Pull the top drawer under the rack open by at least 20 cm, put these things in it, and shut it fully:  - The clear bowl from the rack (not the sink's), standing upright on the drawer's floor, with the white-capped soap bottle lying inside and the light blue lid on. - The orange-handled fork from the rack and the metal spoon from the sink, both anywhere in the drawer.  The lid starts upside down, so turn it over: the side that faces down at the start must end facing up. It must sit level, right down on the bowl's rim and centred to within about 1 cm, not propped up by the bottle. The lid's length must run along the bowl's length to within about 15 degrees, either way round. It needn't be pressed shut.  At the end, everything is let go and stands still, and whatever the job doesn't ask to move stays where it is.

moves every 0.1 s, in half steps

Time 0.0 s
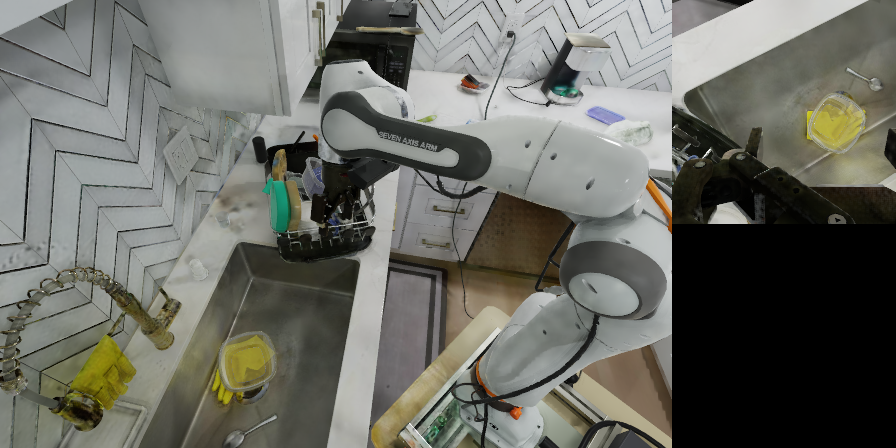C549 R500652376495595471440474424088e596591320

R517504537496508508494
R534506571489516517494
R555510617483526528487
R569514646479532538492
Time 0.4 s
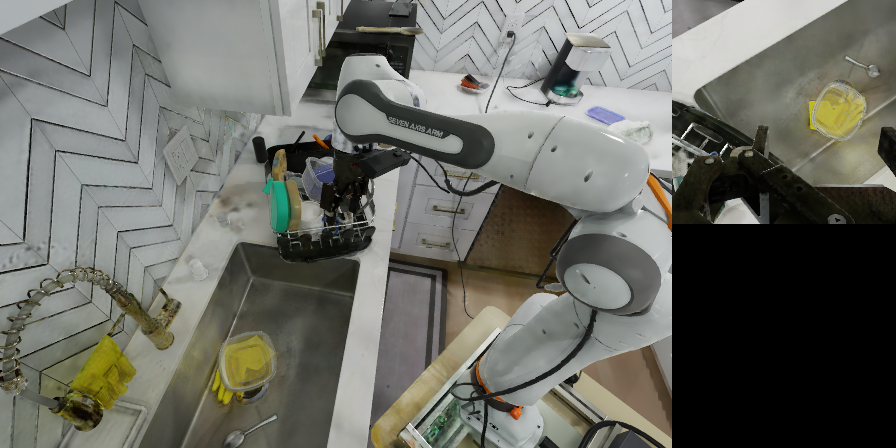C549 R506653386486593467436466431078e597591322

R575516659477536541486
R574518660478536543493
R570516658478536543487
R565516658480534542492
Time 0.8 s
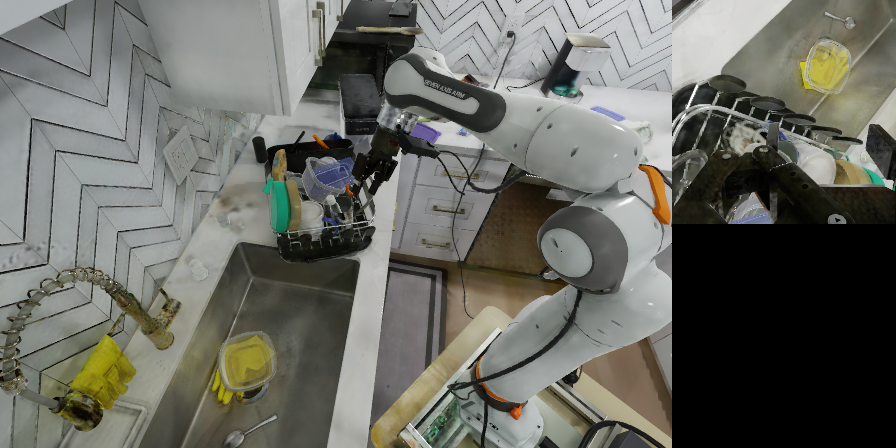C549 R519655410460583462434445450064e597591328

R561514663480534542485
R560510669480534539490
R561508670479532540485
R563506669478532539492
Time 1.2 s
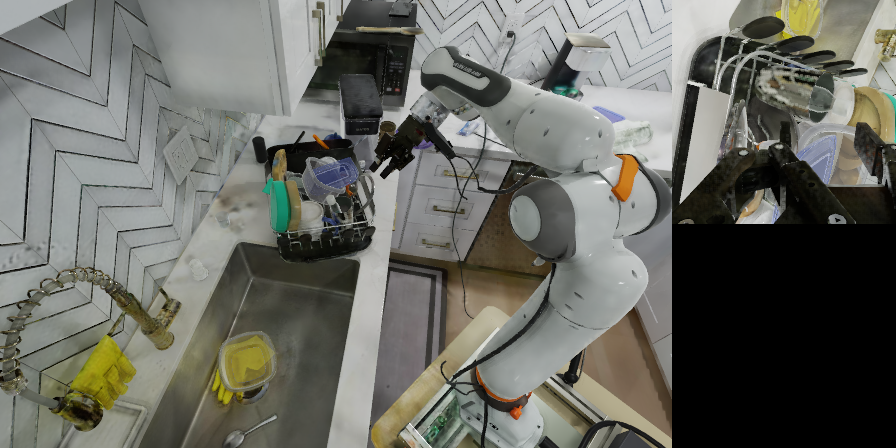C549 R530658434435568465439427470047e594595341

R522518658478530539487
R483530645478528539494
R438538613480522532493
R412542584484516527500
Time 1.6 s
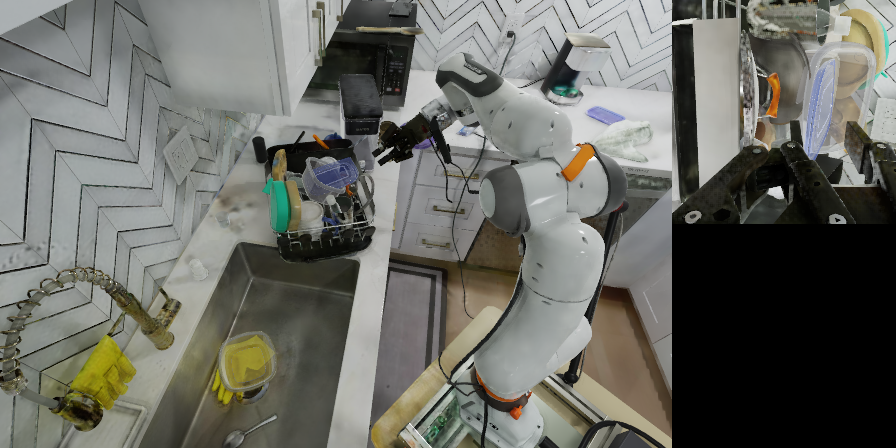C549 R529663453418550471451414489036e590601356

R430526551491508515500
R457508533496506508500
R484492523
R495482518
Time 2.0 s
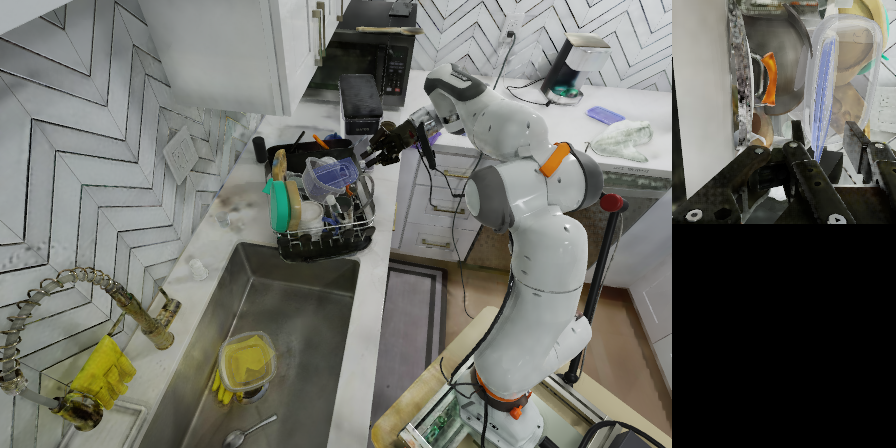C549 R522667457416545471455411492035e587605361

R498482516
R499486513
R499490510
R500494507
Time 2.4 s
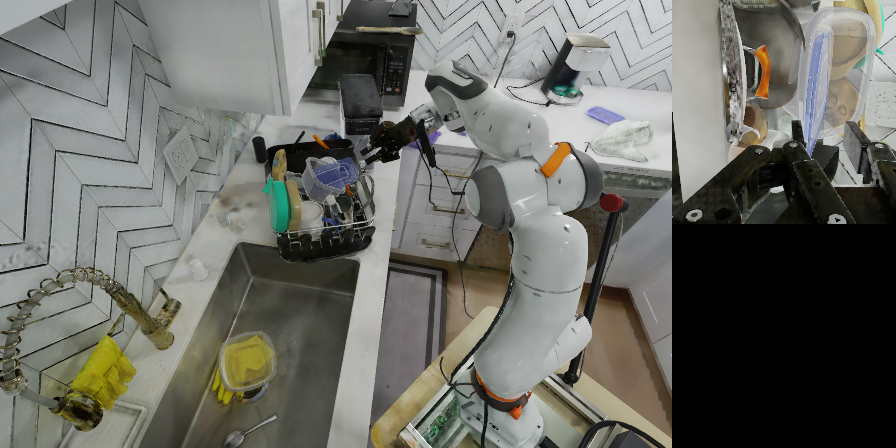C549 R522665458415545472455411492035e587605361

hold
hold
hold
hold
hold
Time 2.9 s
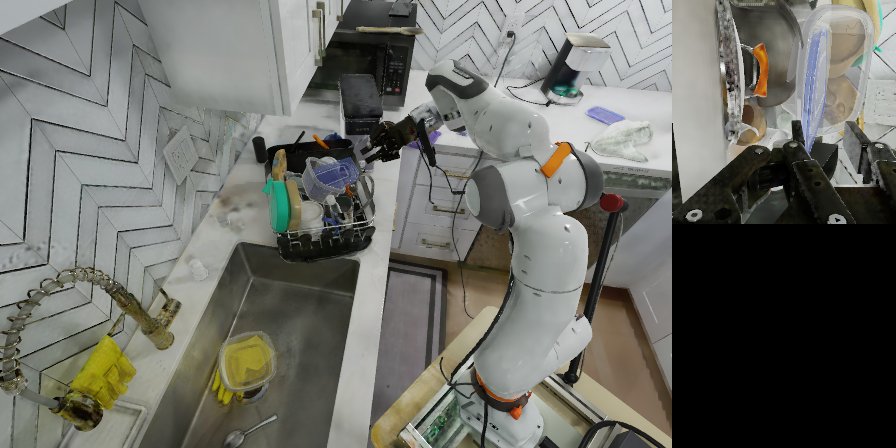C549 R522665458415545473455411493035e587605361

hold
hold
hold
R481512493
R462520486500498500500
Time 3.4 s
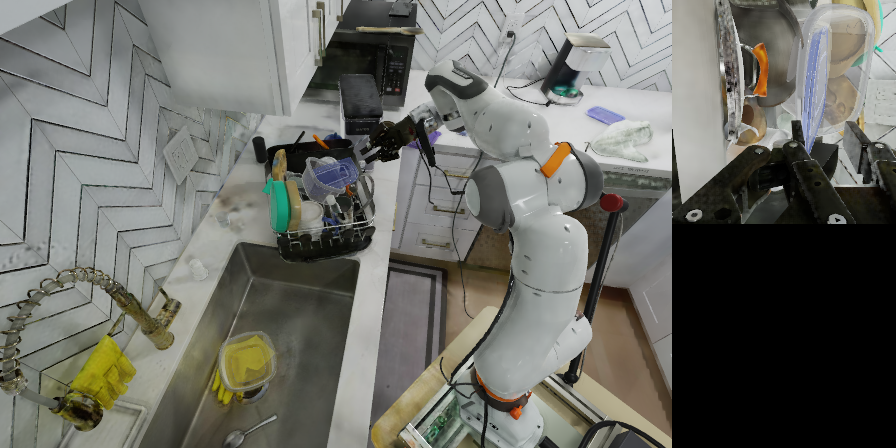C549 R521665458415545473455411493035e587605361

R450526482
R445530479
R449530476
R453528476
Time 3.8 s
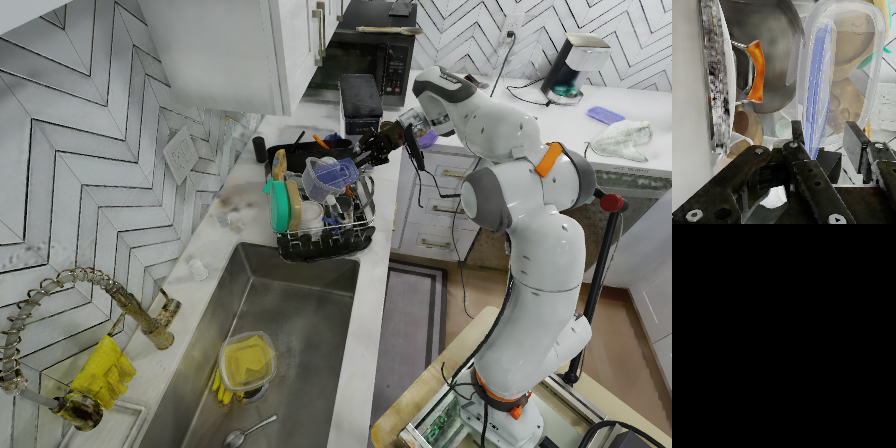C549 R513669457415545472455411493035e585606362

R470520479
R485512484
R496508486
R500504488
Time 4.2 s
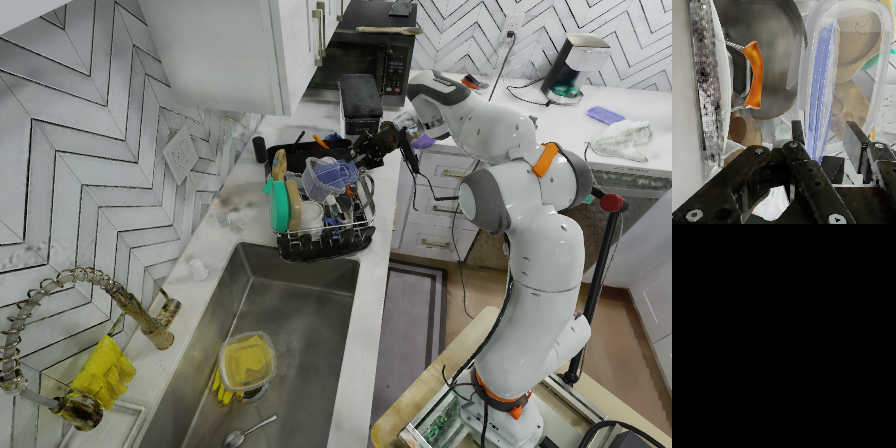C549 R510670456415545472455411493035e584606362

R501504487
R501504487
R500502488503500501465
R500500488503500501465
R501496490503500501468
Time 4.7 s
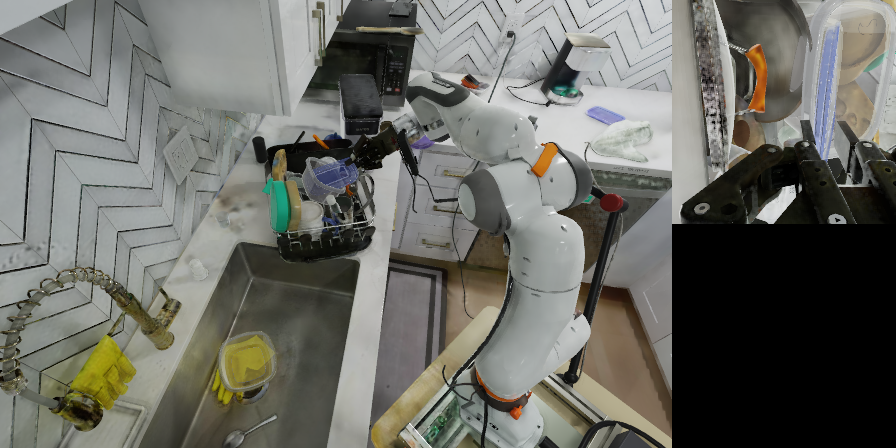C549 R509671455415545472455411493018e583606361

R502494492503500501478
R504496495503498501486
R502506496502498499488
R501514497501498497489
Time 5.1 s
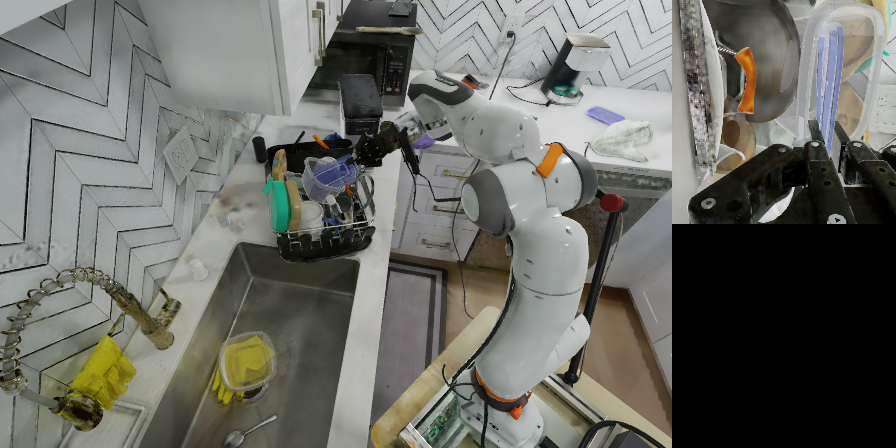C549 R510669455414544473456410492011e584604360

R499516498501498497489
R499516498501498497489
R499516498
R499516498
R499514498
R499514498
R499514498
R499514498
R508494502
R519472507
R538450511
R556426516
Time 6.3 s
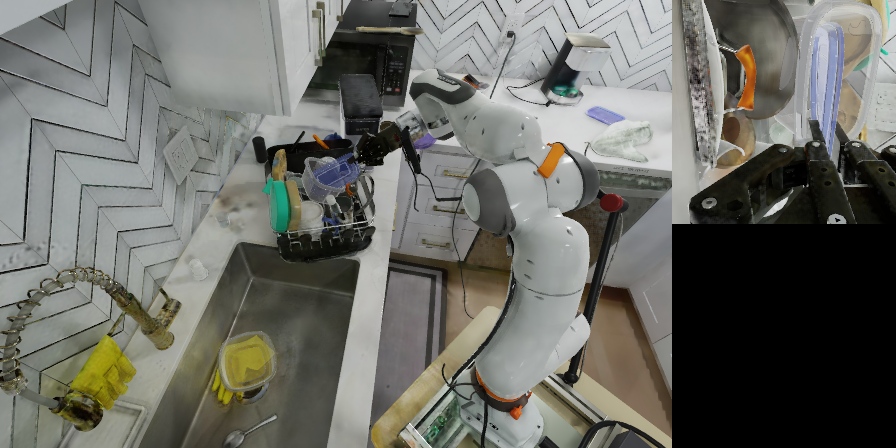C549 R512667455414544474456410492010e585604359

R586414525
R607408532496498498491
R631408543482504495491
R646414548471508493491
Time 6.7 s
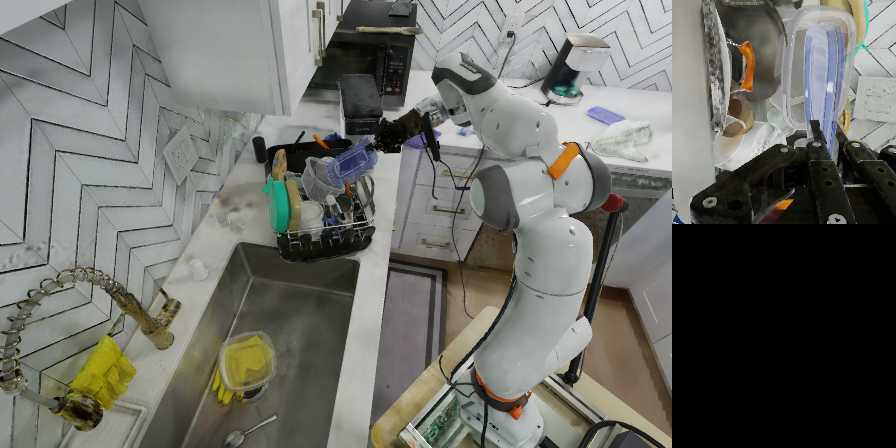C549 R526657459414544475456411493009e589604360

R651436552445522481491
R652462556423532474491
R634488551405540472491
R617506547396542473491
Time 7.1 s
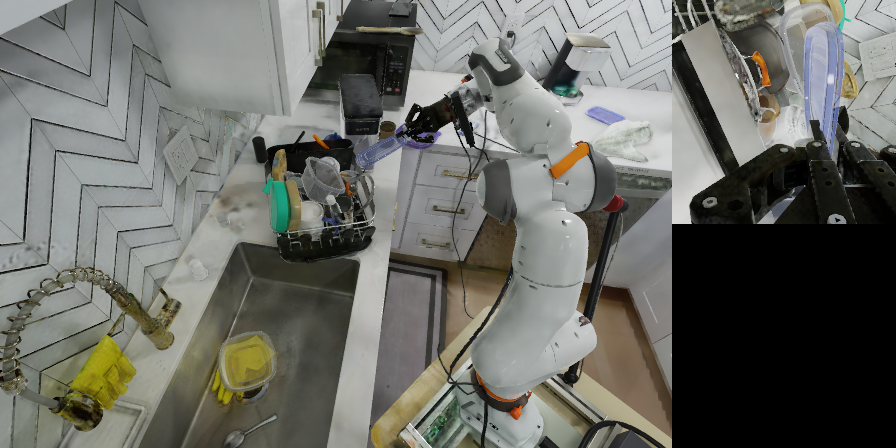C549 R549653466414544476450420533009e594607366

R586522537390546479491
R561532527390548486491
R545538518389550491491
R539538512391552495491
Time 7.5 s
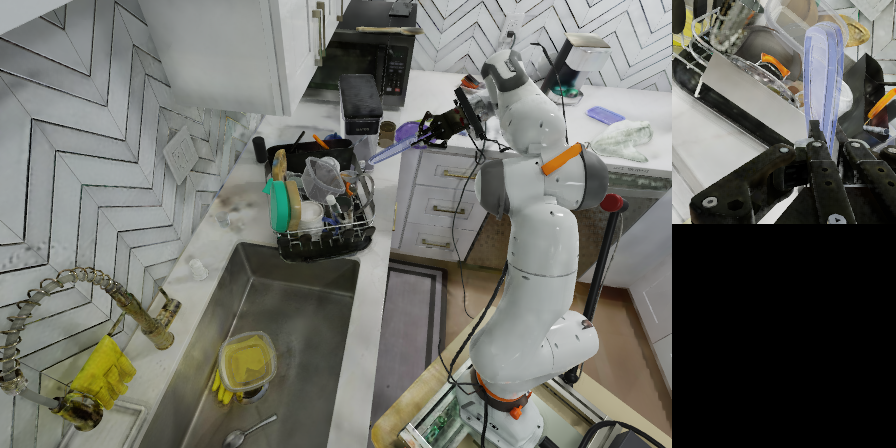C549 R558662470411540477459455579009e597611372

R539534505391554498491
R541532504391558498491
R540532507390560500491
R538534511392560499491
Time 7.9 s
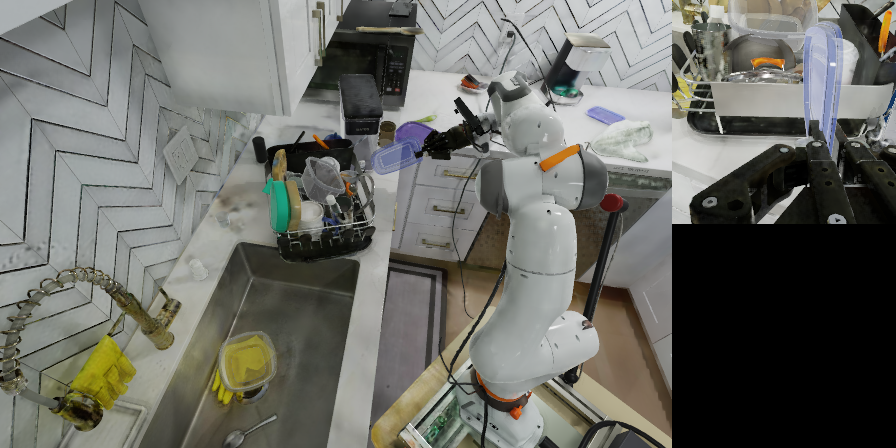C549 R564672470407533484485505599009e597612373

R532538512390558503491
R528542513389558506491
R519548518389554513491
R514556522388552519491
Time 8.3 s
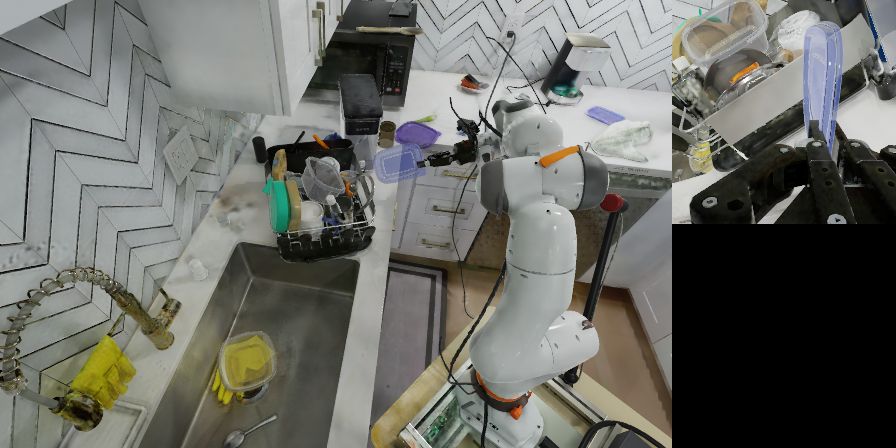C549 R567683470404527494511556582009e598613373

R509566525388550526491
R507572529387550529491
R505576533388548530491
R504574536389548532491
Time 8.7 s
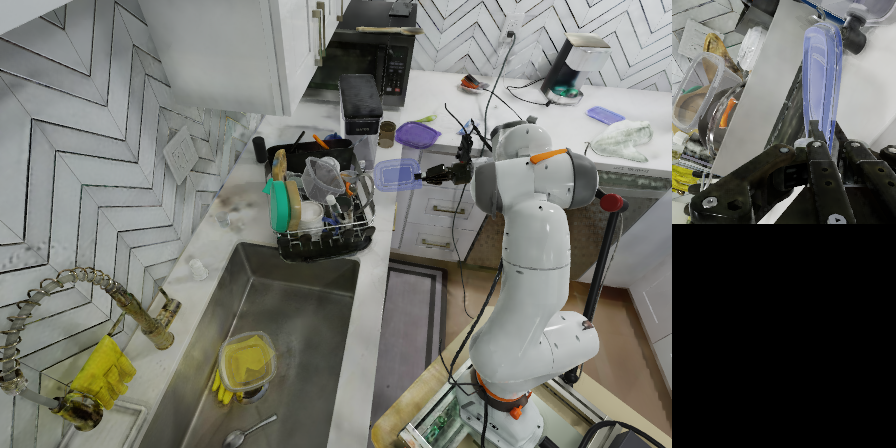C549 R568698471402518507519591536009e597617377

R497566535410540528491
R491562534432530523491
R488544532459520517491
R485530532477512515491
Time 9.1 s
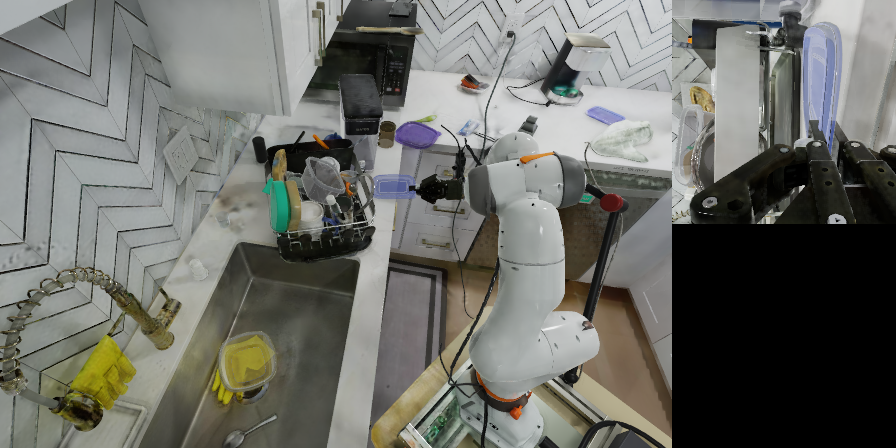C549 R565711472402514516515599502009e596621380

R488520532489508512491
R490518533492506510491
R496512531496504508491
R503506529497504507491
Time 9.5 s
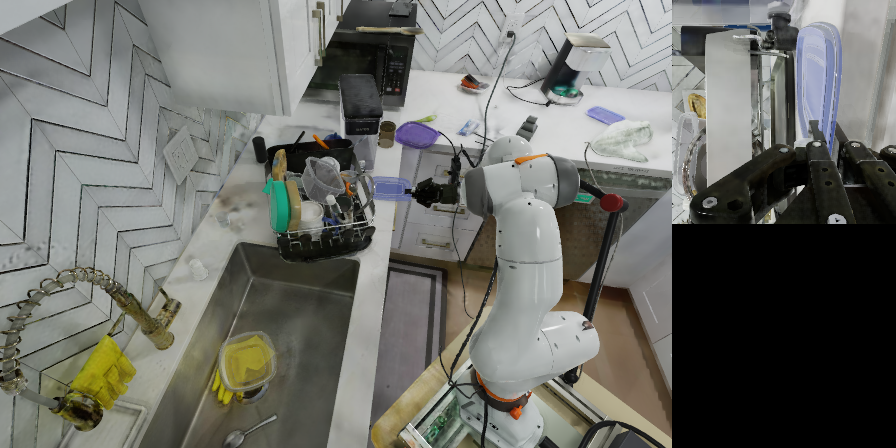C549 R562715472402512517512599499009e595623382

R505506530496502505514
R508510531498502504509
R508516531498502504527
R507512529499502506518
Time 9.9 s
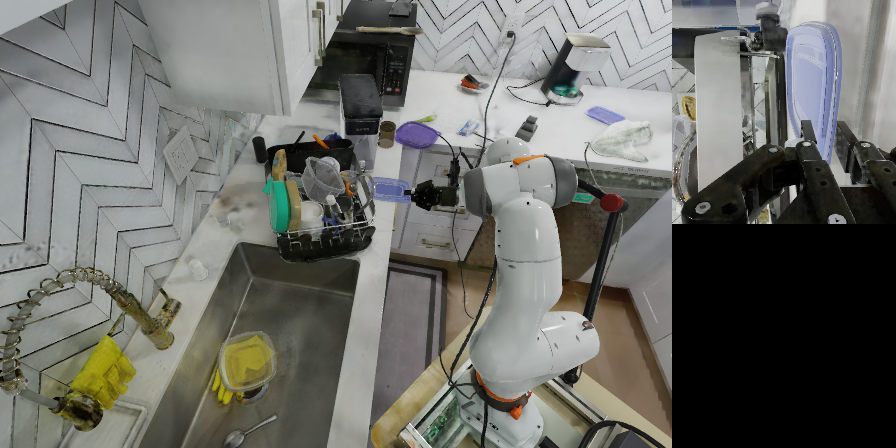C549 R562718472402514517513599497026e595624383

R505500530500502507515
R508488533503502508505
R507480536503502508500
R507476536503502508500
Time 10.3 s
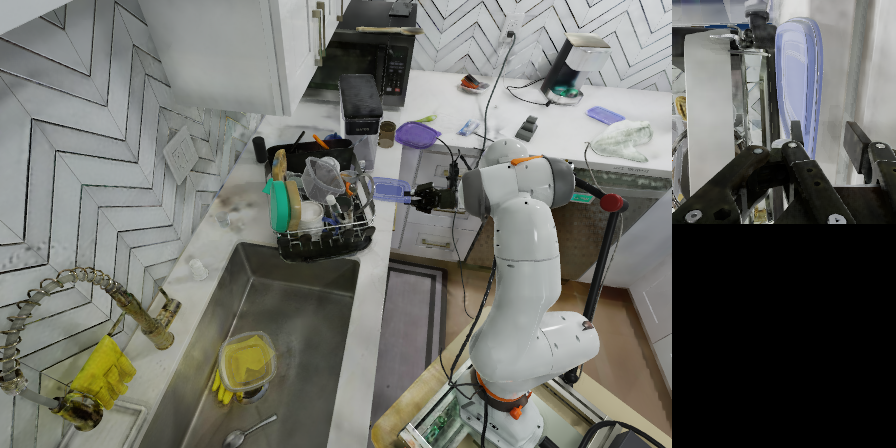C549 R562720471403514517514599497036e595625384

R507476536503502508500
R507478536503502508500
R508480531503502508500
R505488523500500507500
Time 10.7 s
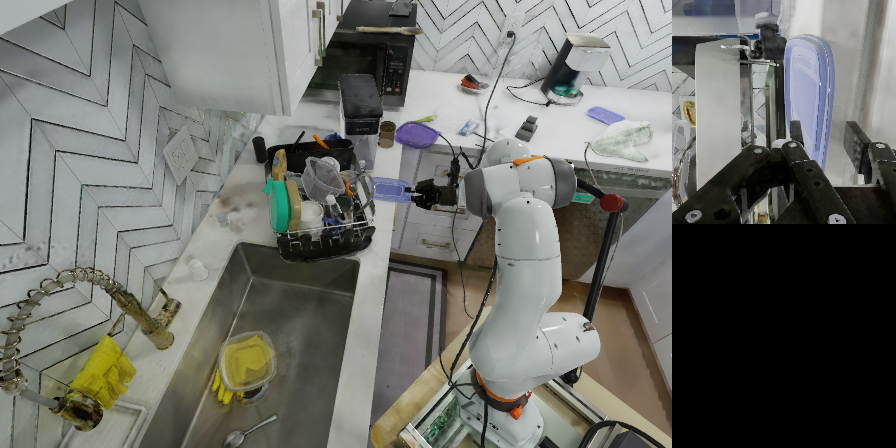C549 R563718475403512519512599499036e596626384

R502492511
R498496501
R495496496
R497496495
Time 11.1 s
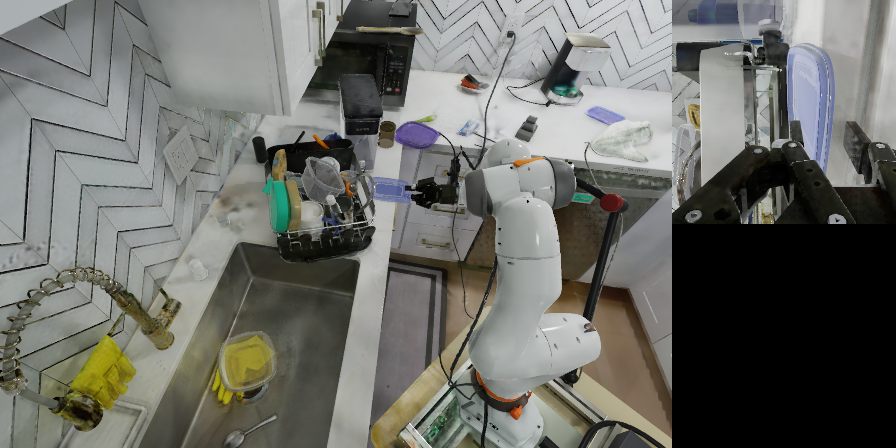C549 R563718476402510518510599498036e597627385

R499496496
R501496497
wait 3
R527498494
R553498489
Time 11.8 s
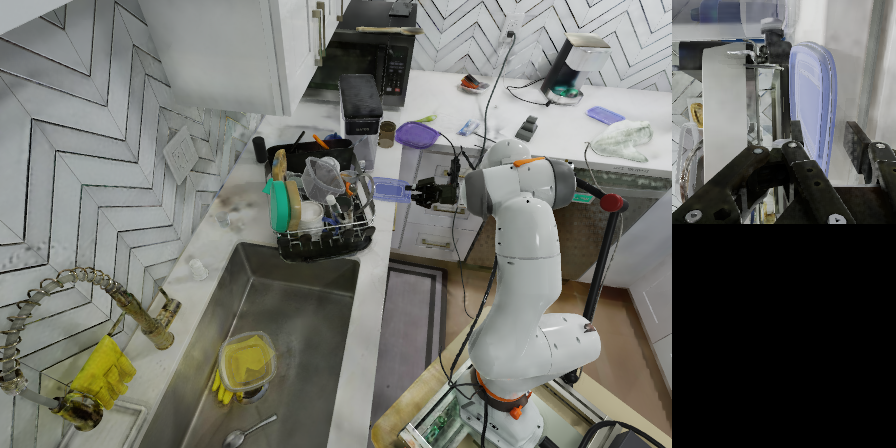C549 R564717476402509518509600498036e598627385

R579504482501504497500
R593514475501504494500
R564552463504524488500
R528588455508542483500
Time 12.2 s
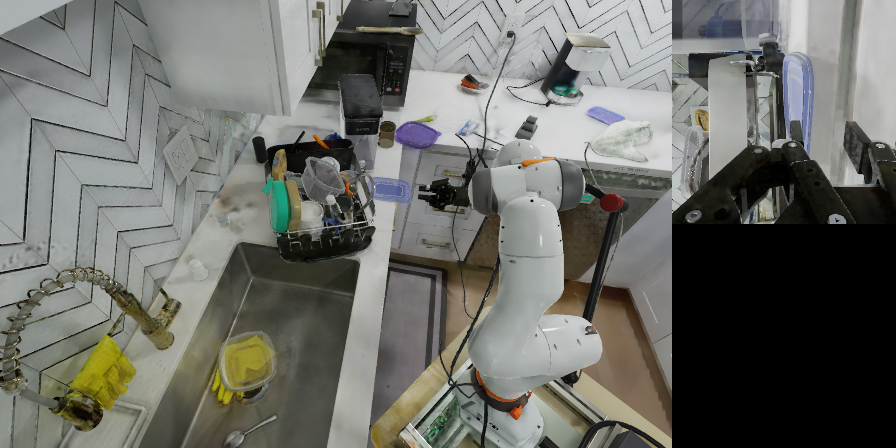C549 R577720476404511526510599497036e601627385

R484616451510558479500
R457626445510566475500
R442622440510568472495
R443614435509568470495
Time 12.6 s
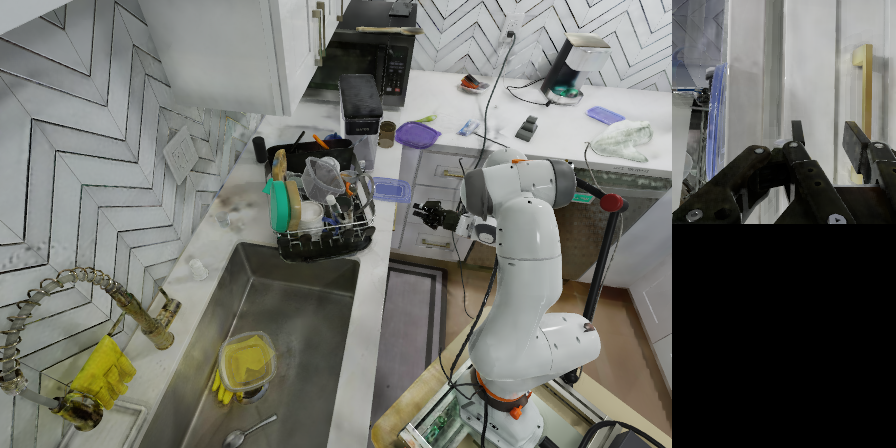C549 R573739473419515557517599498033e595626384

R454598437507562471495
R465586439504556473500
R483554452502536477500
R495528463500518481500
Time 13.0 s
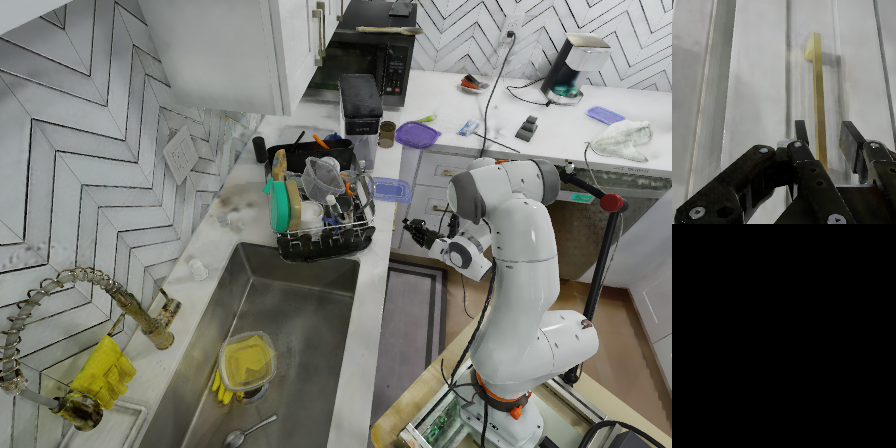C549 R567752468438518576523597496030e589626383

R504510473497506485500
R510502482498504487500
R507500481497502488500
R504500481497502488500
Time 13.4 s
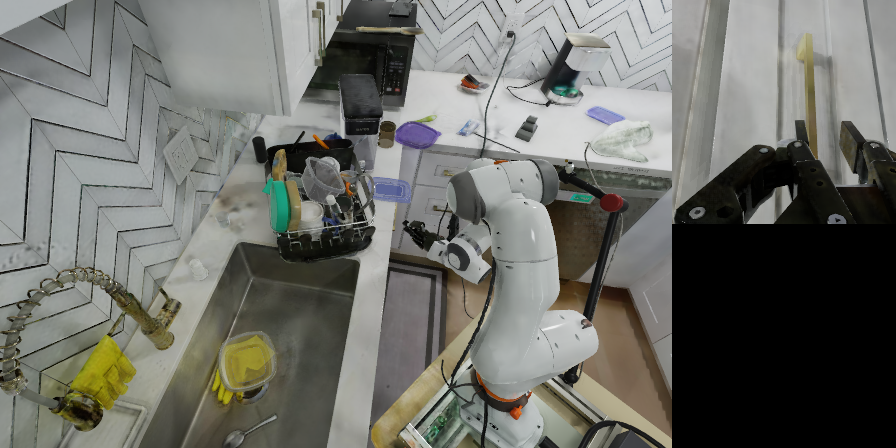C549 R568753467440520578526597495030e588626383

R501496483499500491500
R497494485
R495494489
R494498494
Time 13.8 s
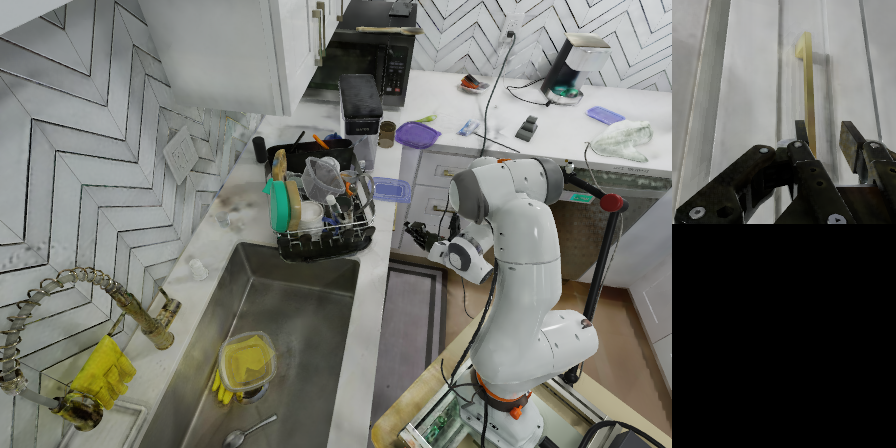C549 R568752465441522578529596495030e588624382

R494502499
R496504501
R497504502
R499504503
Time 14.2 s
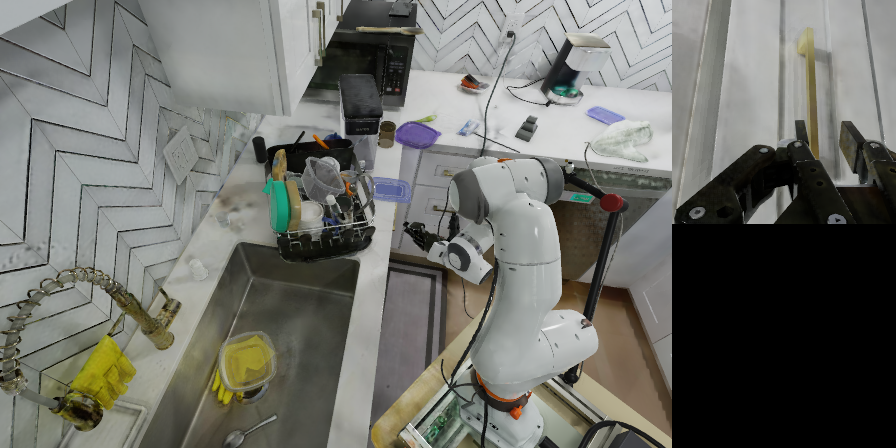C549 R567752465441522578529596495030e588623381

R501504504
R502504503
R502504503
R502504503
R501504504
R501504504
R488508522
R477514541
R466520554
R460524560497500499500
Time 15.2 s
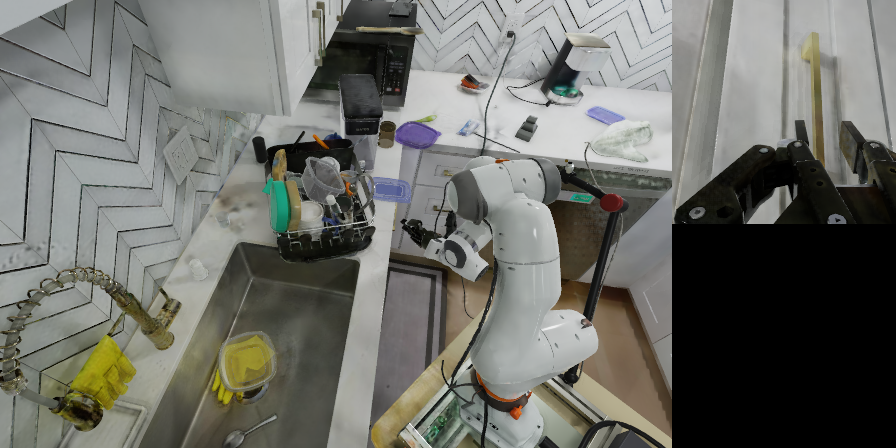C549 R565752469441521578529596496030e587625382

R460528555
R462526551
R474522536
R487518523
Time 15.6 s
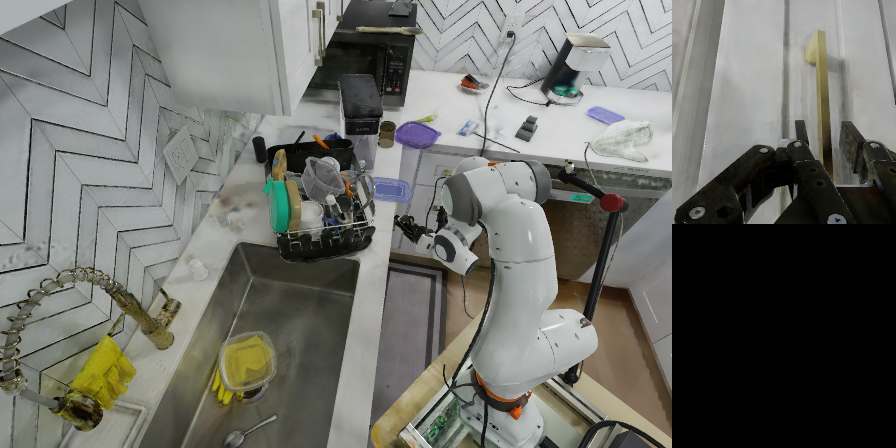C549 R560754475441522578530595496030e585627384

R497514514
R501512509
R501508504
R499504503
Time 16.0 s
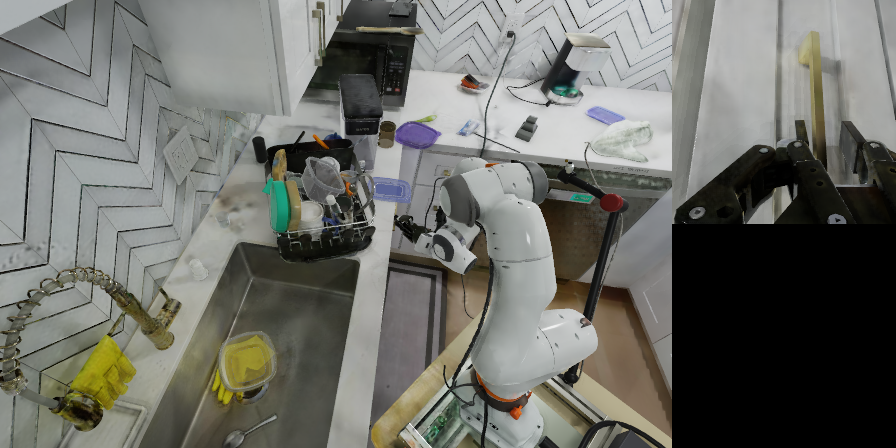C549 R559756477441522578529595495030e585629385

R499502503498500501470
R499500503500500500470
R498498501500500500473e511498502
R500500500500500500483e511498502
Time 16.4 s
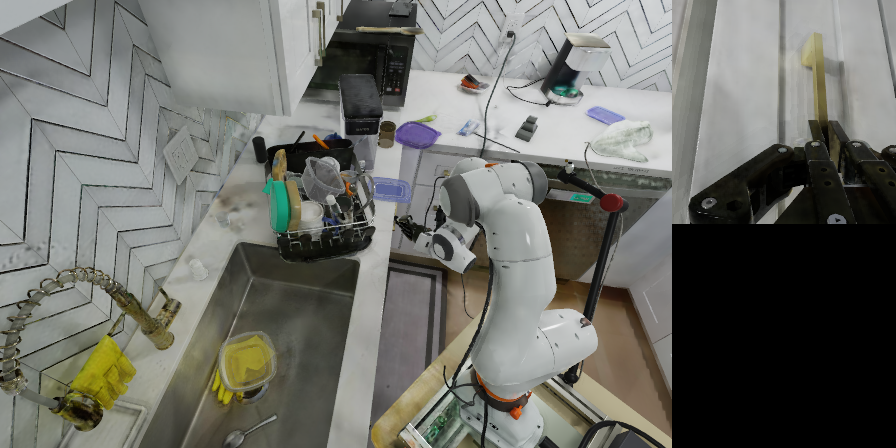C549 R559755477441522578528596495011e585629385

R500500500500500500489
R500500500500500500489
R500500500500500500489
hold
R524500496
R547500491
R587500483
R628500476
R664500469
